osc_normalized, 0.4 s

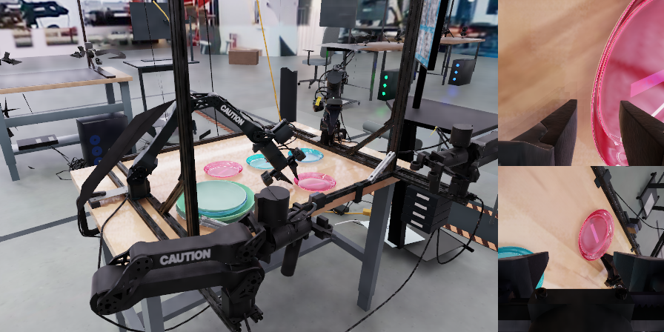R -152 -304 161, -47 47 -74, -54 52 67, 80. L -222 -46 26, -25 -55 -79, -32 -73 61, 23. Camera -1100 775 611, 75 -53 -41, -57 -82 0

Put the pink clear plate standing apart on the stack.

[0.000, 0.000, 0.000, 0.000, 0.000, 0.000, -1.00, 0.001, 0.007, -0.037, 0.000, 0.000, 0.000, 0.44]
